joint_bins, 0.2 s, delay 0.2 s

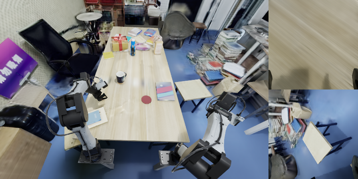R joints -40 64 54 -27 15 91, 234 -506 222, 41 -69 -59, -46 41 -79, 98. L joints 16 105 79 -45 30 62, 412 277 109, 40 -42 -82, -77 -64 -5, 97. Camera -113 34 802, 64 -1 -77, 2 -100 3

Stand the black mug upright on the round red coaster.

128 128 128 128 128 128 255 122 138 139 141 128 109 255
